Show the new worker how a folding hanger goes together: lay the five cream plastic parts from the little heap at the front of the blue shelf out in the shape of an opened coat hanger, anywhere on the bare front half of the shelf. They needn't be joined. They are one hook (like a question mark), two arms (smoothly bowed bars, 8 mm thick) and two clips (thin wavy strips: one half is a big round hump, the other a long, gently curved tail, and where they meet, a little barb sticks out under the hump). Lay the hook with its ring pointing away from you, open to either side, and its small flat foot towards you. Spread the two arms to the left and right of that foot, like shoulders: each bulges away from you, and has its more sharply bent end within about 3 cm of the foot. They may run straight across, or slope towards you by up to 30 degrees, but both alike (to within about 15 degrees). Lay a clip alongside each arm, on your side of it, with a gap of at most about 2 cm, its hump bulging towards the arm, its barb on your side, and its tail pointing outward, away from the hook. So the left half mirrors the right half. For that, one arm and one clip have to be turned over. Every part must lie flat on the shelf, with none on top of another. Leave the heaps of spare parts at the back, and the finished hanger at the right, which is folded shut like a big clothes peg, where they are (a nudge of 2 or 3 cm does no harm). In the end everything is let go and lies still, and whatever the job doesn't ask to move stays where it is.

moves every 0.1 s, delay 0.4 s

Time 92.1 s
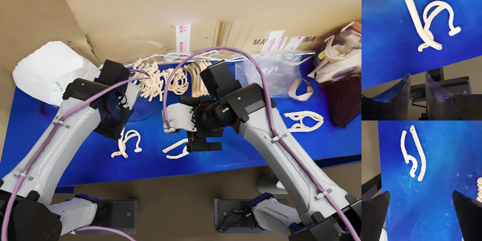C573 R517663293448585499497500600087 L456677295494600506591508459019

R567459512501554499500 L506519496497497497500
R568464514499554499500 L505509497498499497500
R569469516497553499500 L506504497498499497500
R571468515498551499500 L505501497
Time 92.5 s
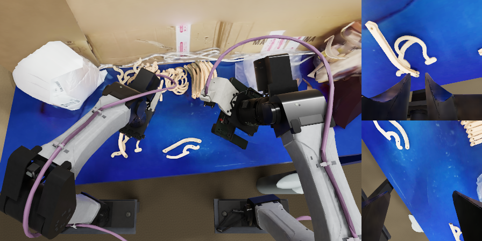C573 R537650299456586527549498587087 L465690297493600506592508462019

R573466513499549499500 L505501498
R573461511501543498500 L504501498
R572459510502537497500 L504501498
R560464509503524498500 L504501498
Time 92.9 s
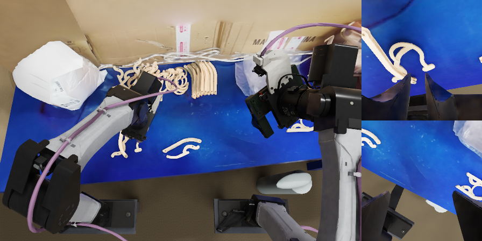C573 R558641303475587543587501549087 L465692297494600505592507462019

R549468509504514499500 L504501498
R535475506504507499500 L504501498
R526479505504502498500 L503501498
R515494501500501498500 L503501499
